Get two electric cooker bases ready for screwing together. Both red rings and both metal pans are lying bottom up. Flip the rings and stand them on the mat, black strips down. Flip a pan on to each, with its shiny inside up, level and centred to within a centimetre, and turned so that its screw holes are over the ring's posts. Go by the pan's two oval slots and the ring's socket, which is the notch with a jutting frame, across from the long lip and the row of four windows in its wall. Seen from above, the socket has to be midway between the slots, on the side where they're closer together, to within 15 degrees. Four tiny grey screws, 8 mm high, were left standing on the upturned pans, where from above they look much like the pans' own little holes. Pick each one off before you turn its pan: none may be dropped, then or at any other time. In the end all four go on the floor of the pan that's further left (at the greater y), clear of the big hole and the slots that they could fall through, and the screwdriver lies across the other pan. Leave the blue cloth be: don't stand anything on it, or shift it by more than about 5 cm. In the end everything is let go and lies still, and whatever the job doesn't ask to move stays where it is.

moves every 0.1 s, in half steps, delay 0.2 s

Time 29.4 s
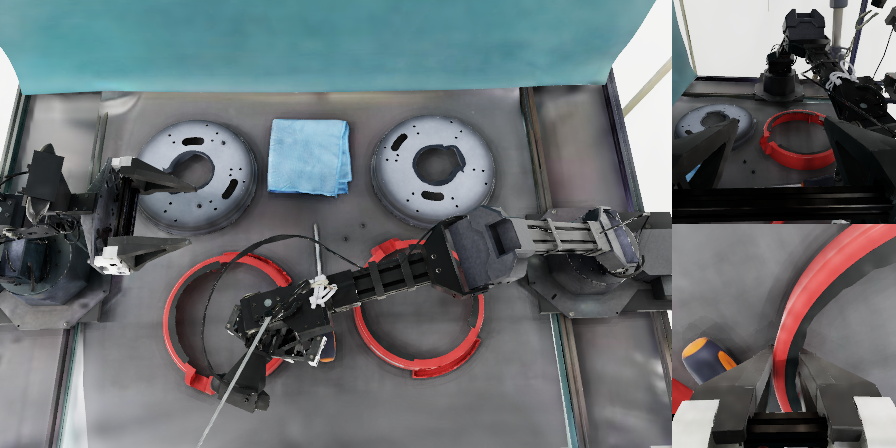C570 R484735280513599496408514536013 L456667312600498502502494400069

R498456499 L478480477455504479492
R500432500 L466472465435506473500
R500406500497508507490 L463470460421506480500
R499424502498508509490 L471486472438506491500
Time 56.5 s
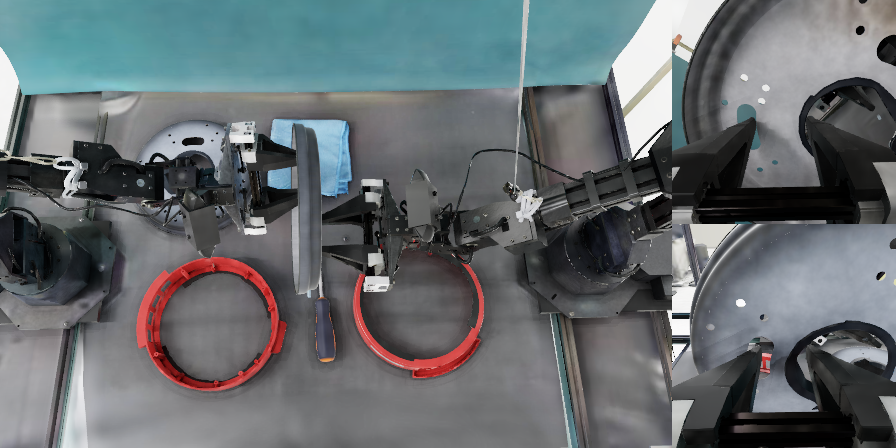C570 R496679308400501496496502600033 L497668327600499507505581441039

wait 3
R503500500
R506502499
R513500500 L491498498
R518502499 L483498496499500502490
R537506502 L464512484493500515490
R549510503 L450526473490500528490
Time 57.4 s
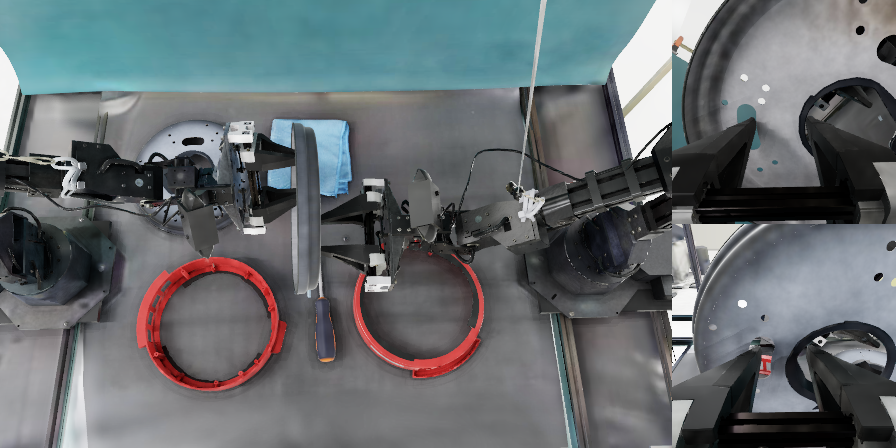C570 R497677308400500496496501600033 L496667327600499507505581441039

R562518506499502494491 L436548451484500549490
R569528510499502489491 L429570435479502565490
R553558520501502470494 L428594429476502578490
R536586529502504453500 L429608432479502583490
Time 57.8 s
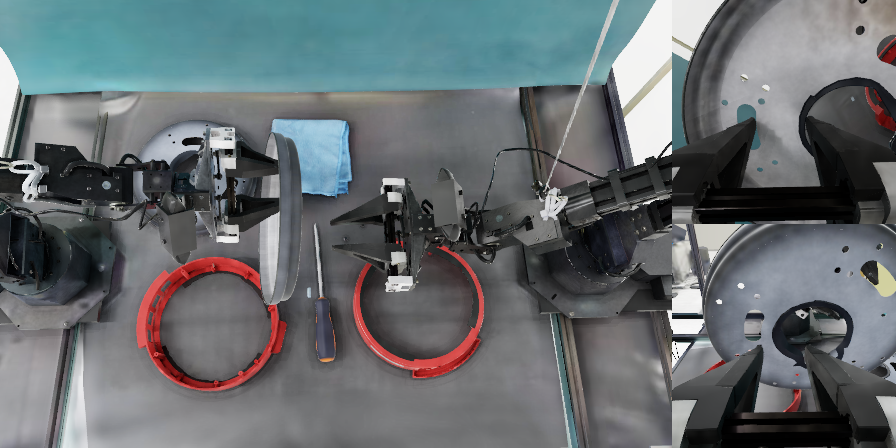C570 R505677308400500496496502600028 L488671322598517507491577436039

R518622545501508432500 L435608440481500585490
R509640556500510420500 L440602444485500583490
R504644559498512413500 L446602449489500584490
R501644560496512412500 L449604451492500586490
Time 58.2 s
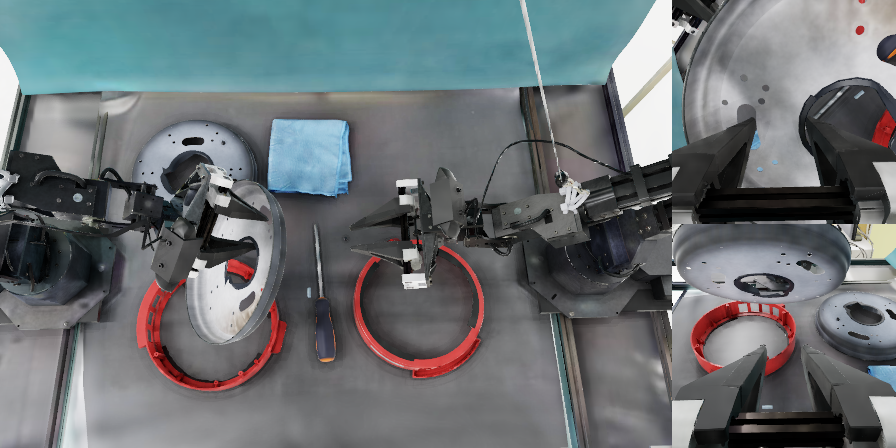C570 R511691312404528497497502600025 L475688311578562502458555428039

R503642557495514411500 L452602454495500586490
R503640557495512411500 L453600457499500587490
R503626554495512417500 L459592462500500577490
R505614551495512424500 L465586467502500568490
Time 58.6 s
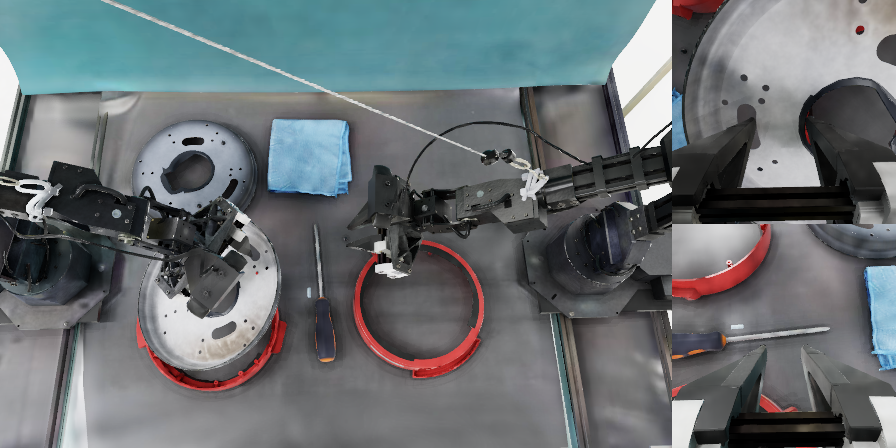C570 R511714320430572501504502600025 L467706304538592499438525426039

R507584539497510443500 L476580478502502545490
R506558528497508462500 L486572486501502527490
R503528518498506480500 L492554491502502514490
R503514513498504490500 L494542495501502508490
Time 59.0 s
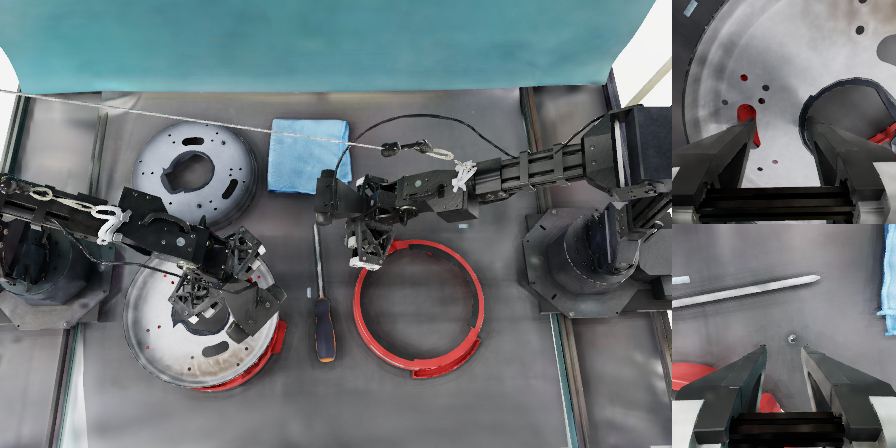C570 R511731326464593502509501600025 L462720299505600500433503426039

R503508513499504494500 L490528497501502506490
R501506511 L488520498501500506490
R502506510 L486514499499500507490
R502506510 L484514497501502508490
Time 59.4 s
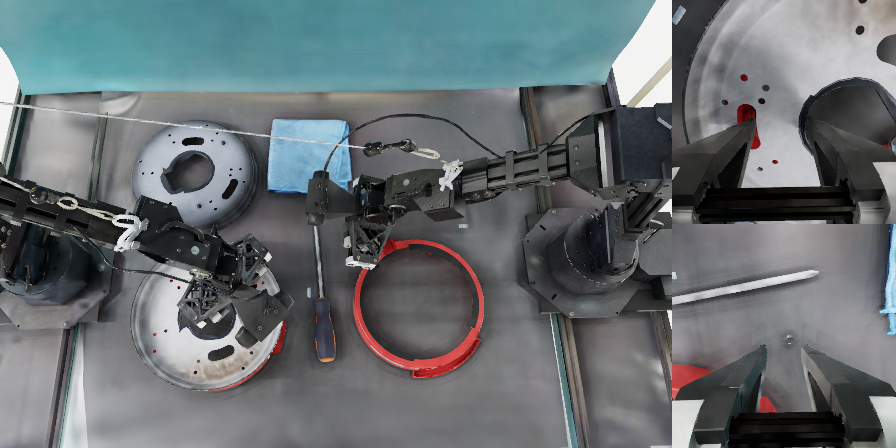C570 R511733327469595502509501600025 L463725299504600500433502426039

R504504508 L483514499501502508490
R502502507 L484512500501502508490
R502502504 L487510500501502506490
L493506499
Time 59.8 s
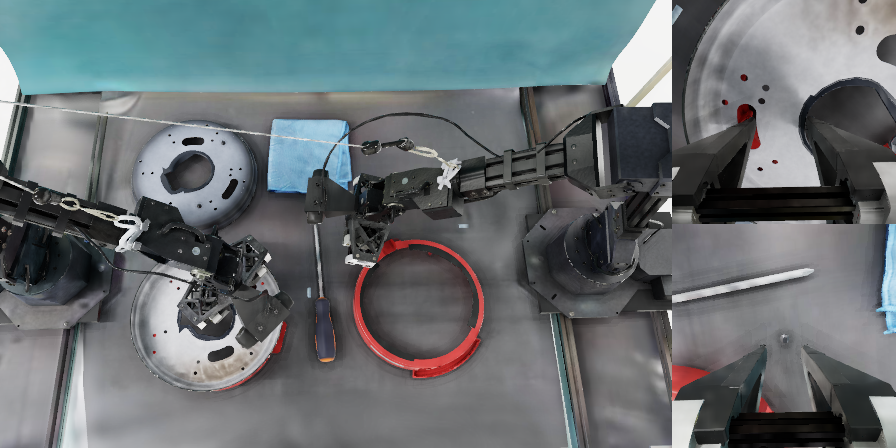C570 R511733328471596502510501599025 L463725299502600499433501426039

L494504498
hold
hold
hold
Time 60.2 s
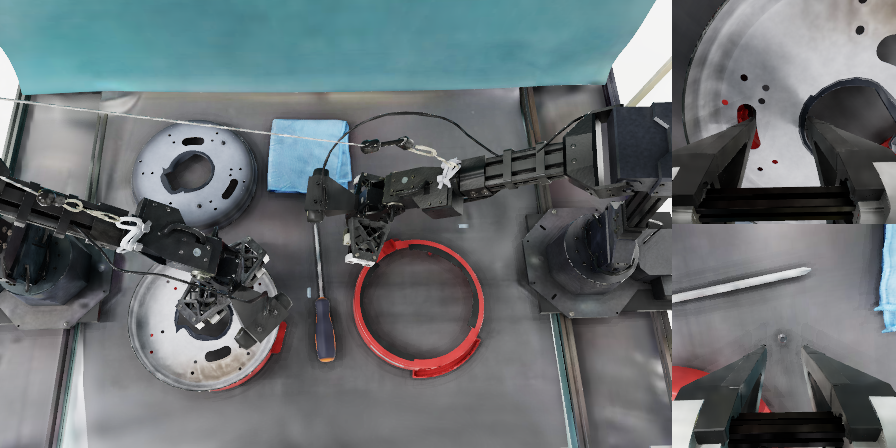C570 R511733328471596502511501599025 L461726299501600500433500426039

hold
L503500500503502497490
L504500498505504494490
L507502498507506488490
L513502497507506482490
L511502499505504484490
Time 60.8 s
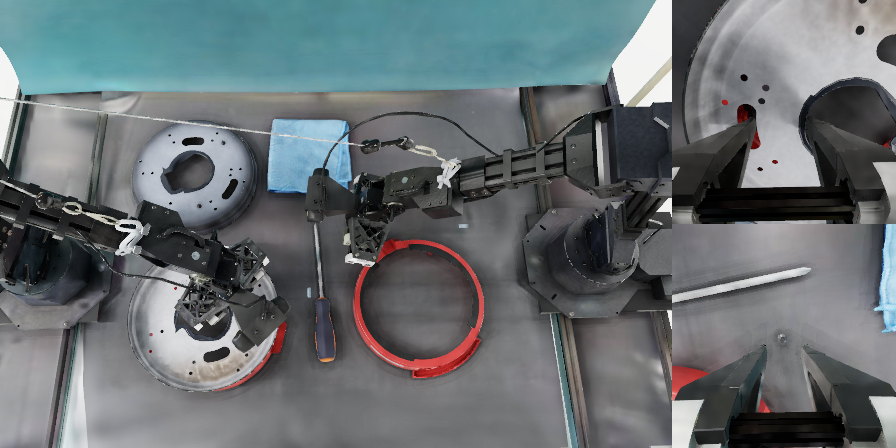C570 R511733328471596502511501599025 L461727298502600501431502428039

L510502500504502488490
L507504501502500491490
L506504499
L504502501
